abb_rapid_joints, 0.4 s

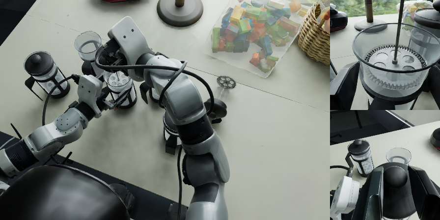R joints -78 -5 20 16 35 59 24, 347 158 245, 31 89 -32, 94 -34 -4, 26. L joints -7 57 -23 -20 -52 2 15, 347 159 114, 95 -27 -15, -27 -96 1, 68. Camera 83 -70 686, 37 14 -92, 35 -94 0
T_ROB_R: MoveAbsJ [-77.9,-4.6,20.1,16.0,34.5,58.5,24.3], vmax, fine, tool0;
T_ROB_R: g_MoveTo 25.6;
T_ROB_L: MoveAbsJ [-6.6,56.6,-22.8,-19.9,-52.0,1.6,15.0], vmax, fine, tool0;
T_ROB_L: g_MoveTo 68.4;

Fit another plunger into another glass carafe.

T_ROB_R: MoveAbsJ [-67.6,-3.9,26.7,16.3,29.8,47.1,25.5], vmax, fine, tool0;
T_ROB_R: g_MoveTo 0.0;
T_ROB_L: g_MoveTo 53.4;
